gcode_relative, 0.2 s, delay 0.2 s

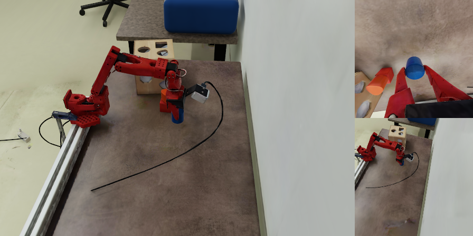R 256 3 75, 8 -1 -100, -5 -100 1, 36. Camera 341 -739 728, -8 74 -67, 99 11 -1

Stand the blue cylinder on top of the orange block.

G91 G1 X-10.7 Y19.1 Z12.3 A0.0 B-0.3 C5.5 S22.6
